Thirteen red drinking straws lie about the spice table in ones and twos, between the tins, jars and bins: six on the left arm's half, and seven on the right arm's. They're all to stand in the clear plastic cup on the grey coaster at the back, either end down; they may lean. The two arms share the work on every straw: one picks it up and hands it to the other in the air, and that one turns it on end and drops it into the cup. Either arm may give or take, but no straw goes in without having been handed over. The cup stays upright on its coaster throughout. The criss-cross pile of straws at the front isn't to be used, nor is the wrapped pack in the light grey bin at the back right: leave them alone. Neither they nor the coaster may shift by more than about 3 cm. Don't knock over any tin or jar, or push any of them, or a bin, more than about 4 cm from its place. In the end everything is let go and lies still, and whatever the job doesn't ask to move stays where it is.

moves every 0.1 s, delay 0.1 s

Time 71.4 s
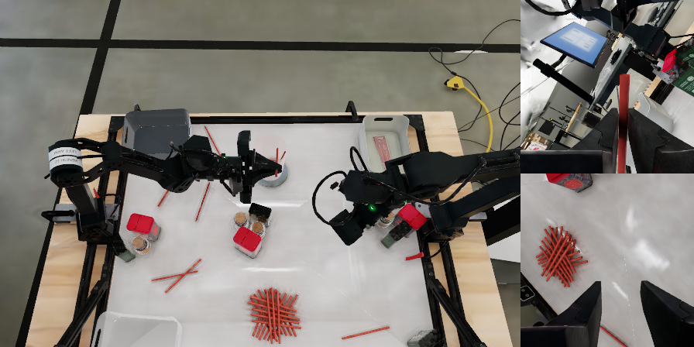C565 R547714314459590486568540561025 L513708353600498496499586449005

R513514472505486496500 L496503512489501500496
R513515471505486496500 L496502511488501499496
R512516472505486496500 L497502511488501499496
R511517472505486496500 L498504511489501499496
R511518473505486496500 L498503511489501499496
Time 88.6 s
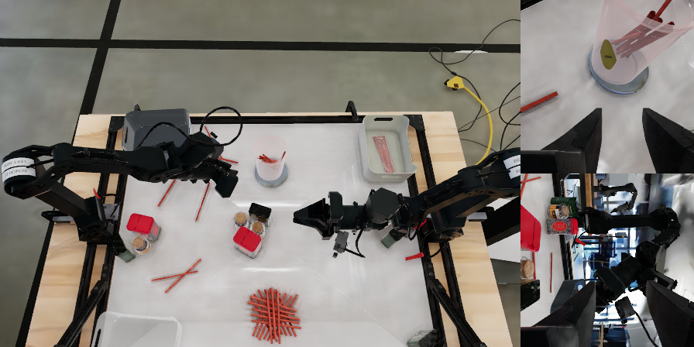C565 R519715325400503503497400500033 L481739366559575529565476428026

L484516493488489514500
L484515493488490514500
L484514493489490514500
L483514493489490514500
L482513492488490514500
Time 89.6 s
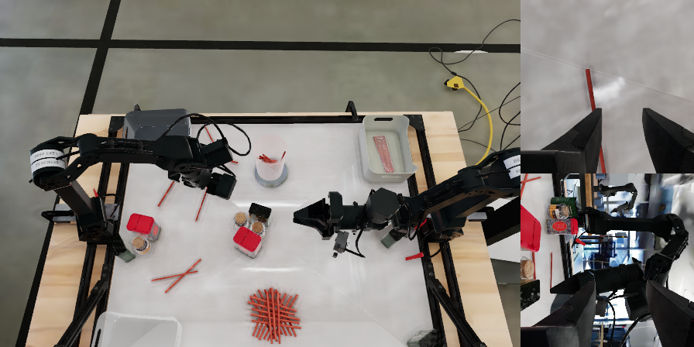C565 R519715325400503503497400500033 L465751360514598511591491460026

L490504495494494507500
L492504495495496506500
L496501498497498503500
L496501499498498503500
L496500498498498503500
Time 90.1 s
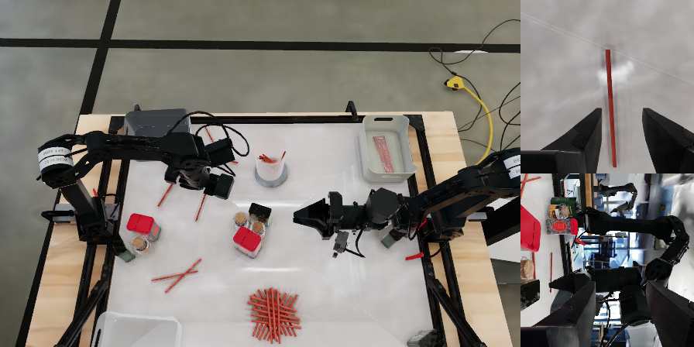C565 R519715325400502503498400500033 L461752358503600504594498467026

L496500497497497503500
L496500498497497503500
L495501497497497504500
L496500498498498503500
L498501499
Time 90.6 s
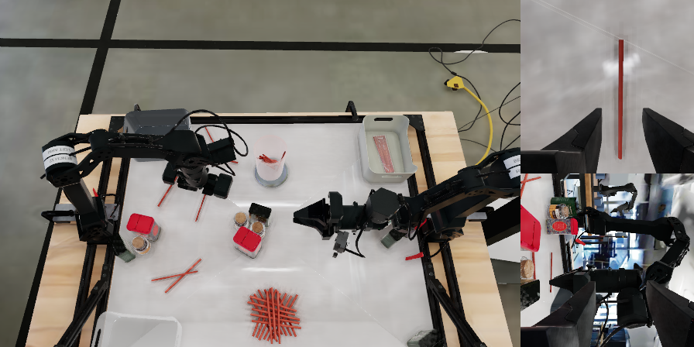C565 R519715325400502503498400500033 L459753357498600500596502471026

hold
hold
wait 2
L502508499
L502516500
L502517500
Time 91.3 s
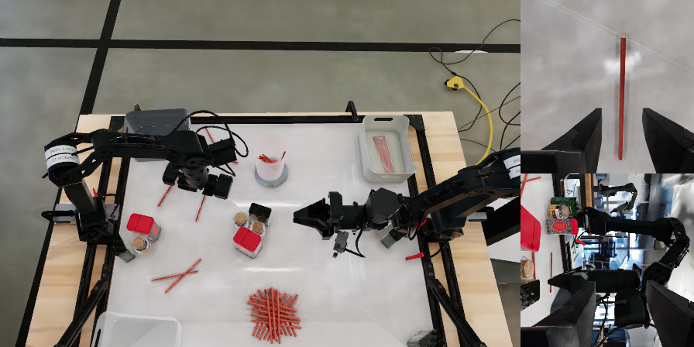C565 R519715325400502503498400500033 L459756357497600499596503472026

L502514500
L501510500
L500509499
L499508499
L500506500
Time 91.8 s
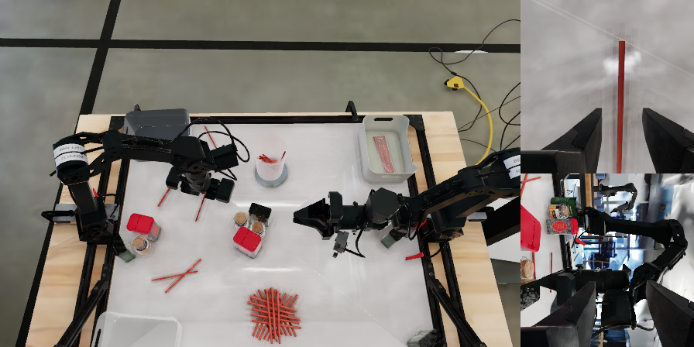C565 R519715325400502503497400500033 L460761357497600499596503472026

L500505500
L500505500
L499505500
L500505500
L500504499
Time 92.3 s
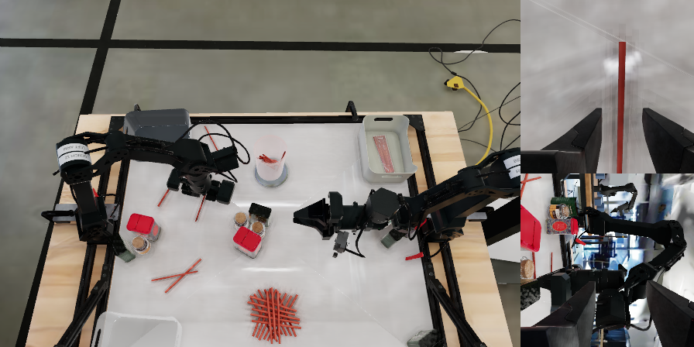C565 R519715325400503503497400500033 L460763357497600499596503472026

L500502499
hold
L498501500
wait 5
L500501499499500500474
L499501500499500500474
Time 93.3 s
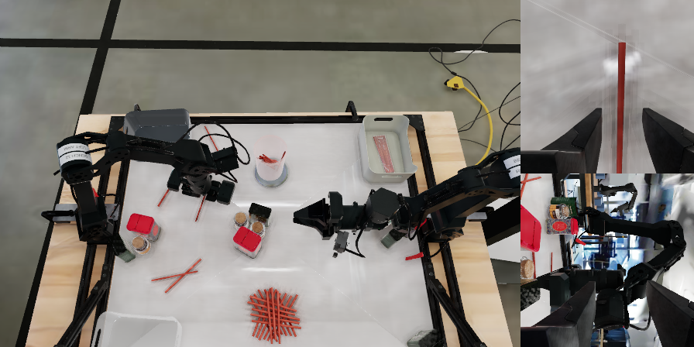C565 R519715325400503503497400500033 L460764357498600499596502472015

L499501500500500501486
L499498500
hold
hold
R496499502 L500493500
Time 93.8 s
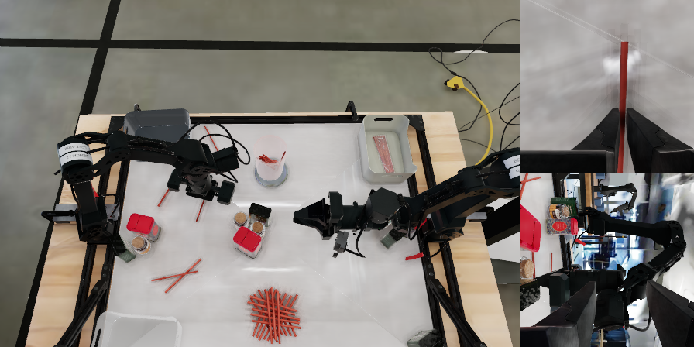C565 R519715325400503503497400500033 L460764357497600499596502472004

R491500505 L500485500
R486500507 L505472500500499496497
R483500508 L506466499499498493497
R488500506 L506474500499498494497
R489501505 L506474499499497493497
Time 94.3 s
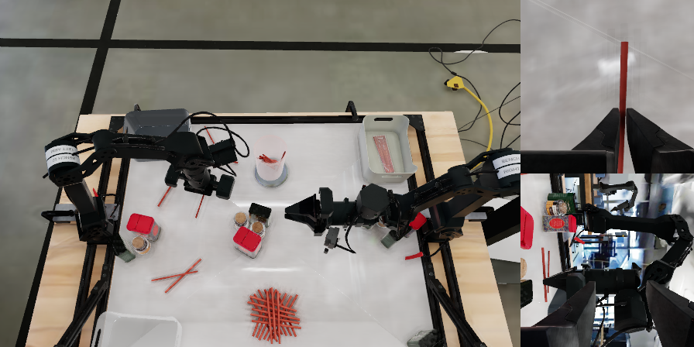C565 R513715328400502503498400500033 L461752357502600497596497474004

R487501505 L510468499499497491497
R486500506 L511466499499497490497
R486501507 L511467498498497490497
R485500508 L512466497498496490497
R486500506 L512468498498496490497
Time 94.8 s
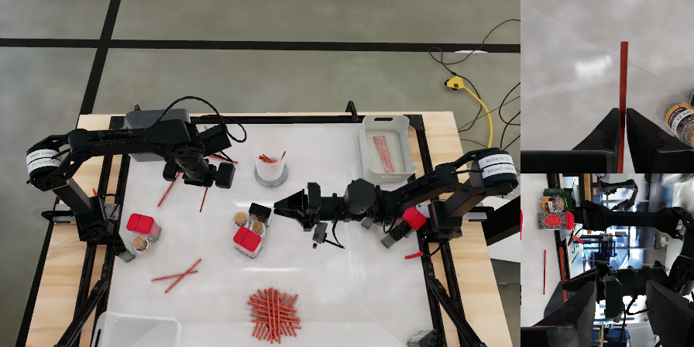C565 R507715331400502503498400500033 L466737356518598496596482480004

R485501506 L513468498499497490497
R484501508 L515467496499497490497
R486500508 L515468497499497491497
R485501508 L518471496498496490497
R482501508 L522470496498496489497
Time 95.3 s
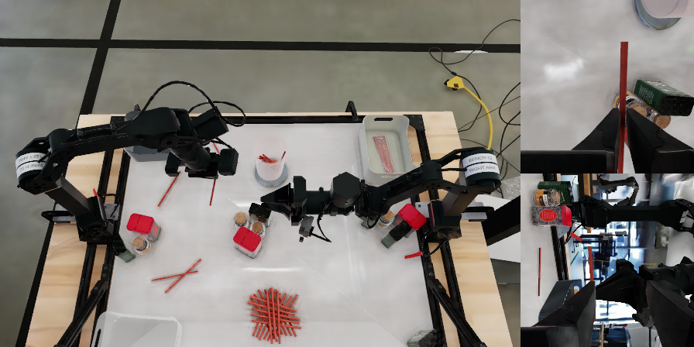C565 R499715335400503503497400500033 L474722355534594496593466486004

R485500507 L519475497499497490497
R485494508 L519480497499496489497
R482487509 L521483496498496487497
R481486508 L522482495498495485497
R482486507 L520483495498495486497
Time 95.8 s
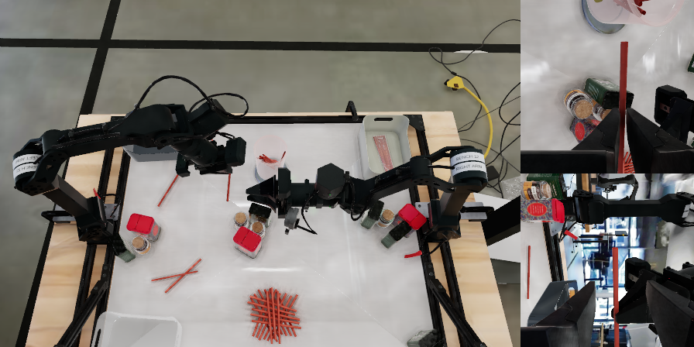C565 R490711340400503503497400500033 L485713353553585496585447495004

R485489504 L515486496498496490497
R488490501 L512489497499498493497
R494495500 L506494498500500497497
R498499500 L502496499
hold
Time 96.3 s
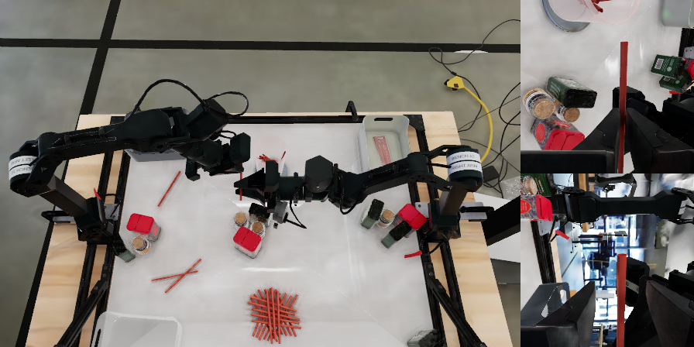C565 R486708341400503503497400500033 L490709352561579498579439499004

hold
hold
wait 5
R500500500500499500467
R500500500500499500467
R500499500501500500479
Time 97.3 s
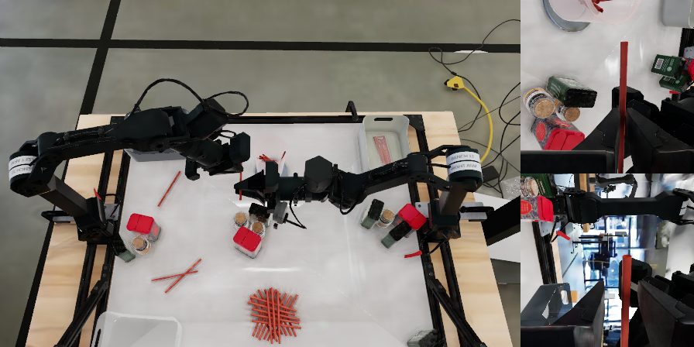C565 R486708340400503502497400500014 L489708352561579497579439499004

R500500500500500500494
R500500500500500500495
R500500500500500500495
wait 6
L497497500499500500523
L493494500499500500523
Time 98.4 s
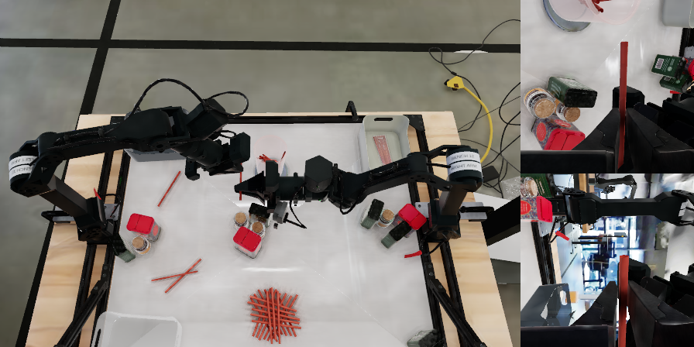C565 R486708340400503502497400500005 L489708352561579497579439499006

R503500502497500500495 L484495501500501501518
R505498504494501500495 L478500502501502504500
R508498507489501499495 L473507503502503507500
R511497510486501499495 L471510503502505508500
R512498512484501499495 L470515503502505508500
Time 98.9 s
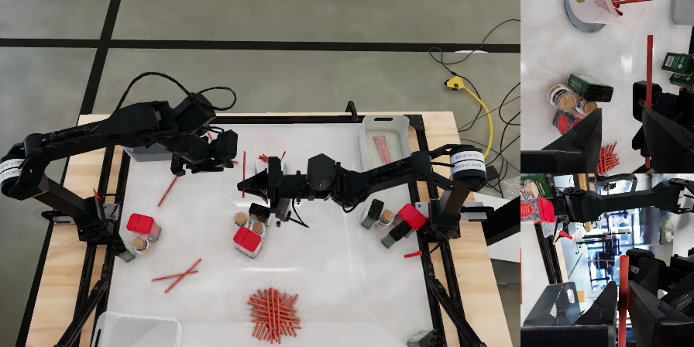C565 R489708343400504504496401513005 L479708353556583496583444495026

R511499513484501500495 L471517504502505508500
R509499514484501500495 L472519504502505508500
R509500514484501499495 L473519504502505508500
R508499514484501499495 L474520504502505508500
R508501515484502499495 L475522504502505509500
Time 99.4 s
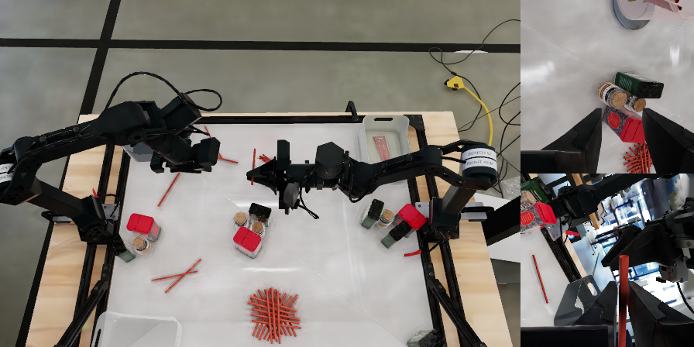C565 R493708349400507505496407538005 L466715355545589494588454486026

R507501515484502499495 L475522504502505509500
R507502515484501499495 L476523504502505508500
R507501515484501500495 L477524504502505508500
R507501515484501500495 L477524504502505508500
R506503515484501499495 L478524504502506509500
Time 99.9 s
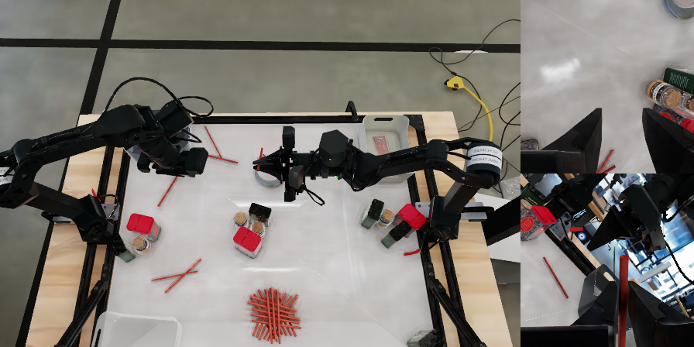C565 R497710358401510506497424564005 L453727357531595494592468476026

R506503515484501499495 L479524504502505509500
R506503516484502499495 L480525505502505508500
R506503515485501499495 L479527504502505508500
R505503515485501499495 L480527504502505508500
R505503515484501500495 L481527504502505509500
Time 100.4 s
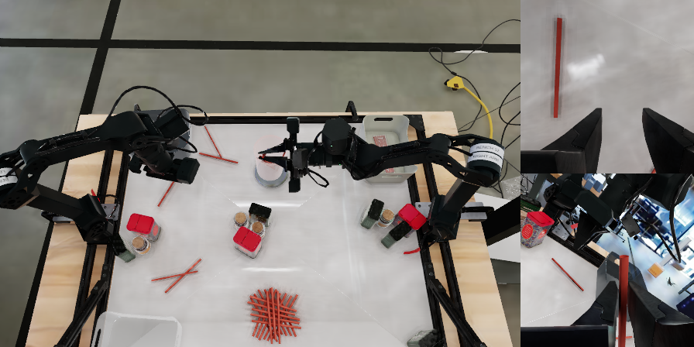C565 R500712365401513506498444583005 L443739359517598494593482467026

R505504515484502500495 L482528503502505509500
R506506515484502499495 L483528504502505508500
R505506514484501499495 L484529503502505508500
R505506513486501499495 L487527503502505508500
R503503508491500500495 L491518501501503506500
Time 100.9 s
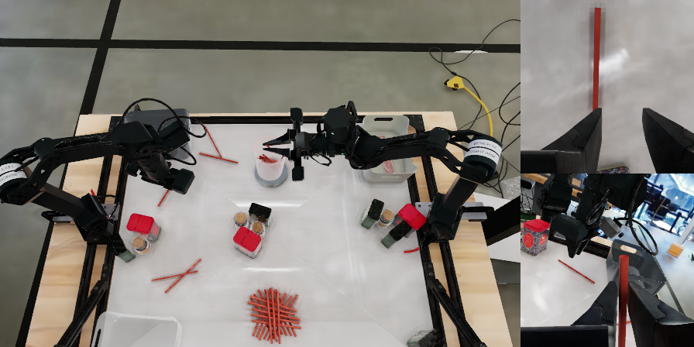C565 R503715372401516506501469595005 L435753361503600497591496458026

R502503506492500500495 L494514501500502504500
R503504507491501500495 L495515501501502503500
R503504507491501500495 L495515500501502503500
R502503505493501500495 L495512500
R501501503497500500495 L497507500
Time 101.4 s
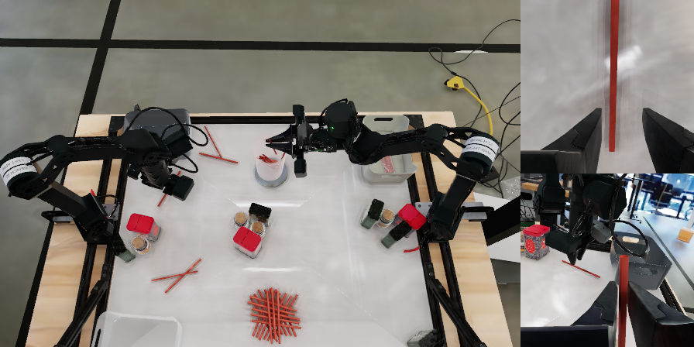C565 R505718375402517505502482598005 L433759361499600498590500456026

R501500502497500500495 L498505501
R501501502 L499506500
R501502502497500500495 L499507500
R501501501497500500495 L498506500
R501501501497500500495 L498505500
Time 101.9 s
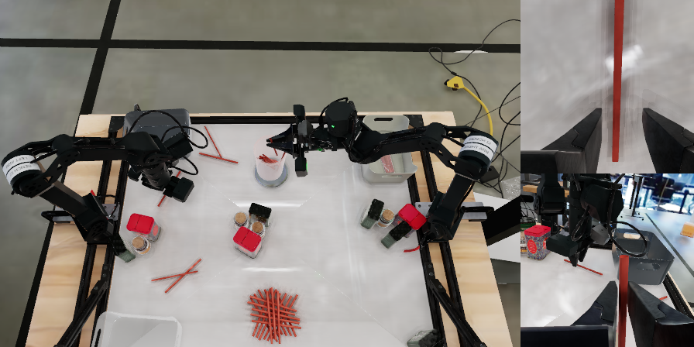C565 R505718376402518504502487599005 L433762361499600498590500456026

R501501501497500500495 L499505500
R501502501 L499505499
L499504500
L499502500
hold
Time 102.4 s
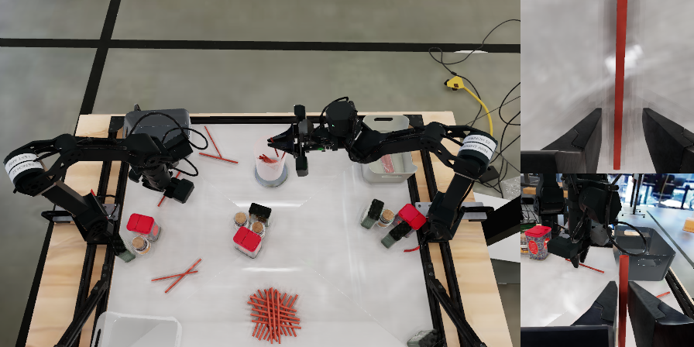C565 R506719376402518504502490599005 L432763361499600498590500456026

hold
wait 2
R500499501499500500529 L499500500500500501474
R500499500499500500529 L499500499500501501474
R500499500500500500523 L499500500500501500486
R500500500500500500505
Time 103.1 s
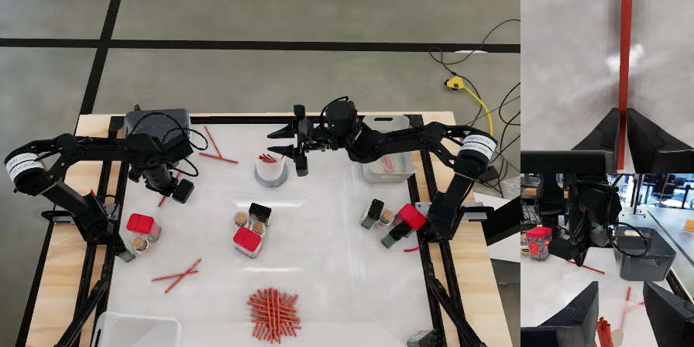C565 R506719376402518504502490600033 L432763361498600498589501455004

hold
hold
hold
R498499496506500500500 L502492500
R495498492513499501500 L502485499
R492498486517499501500 L507474498499498498497
